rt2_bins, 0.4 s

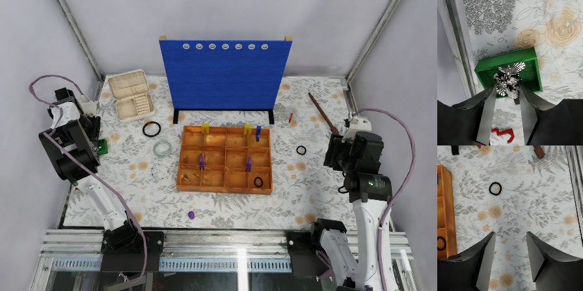R 228 -336 222, 80 -11 -60, -14 -99 -1, 41. L 368 512 47, 24 4 -97, 0 -100 -4, 30. Camera -176 25 981, 50 0 -87, 0 -100 0

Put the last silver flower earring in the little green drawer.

0 128 128 128 128 128 128 143 128 128 128 128 128 129 181
